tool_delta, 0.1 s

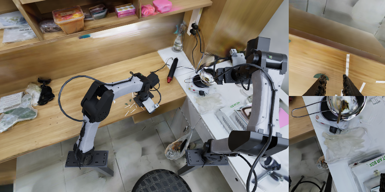R 373 549 442, 1 89 45, 100 -1 1, 94. L 1 818 465, 6 100 6, -78 8 -61, 20. Camera 857, 0 84 54, 100 0 0

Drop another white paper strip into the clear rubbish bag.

R500500500 L498509504496500499501
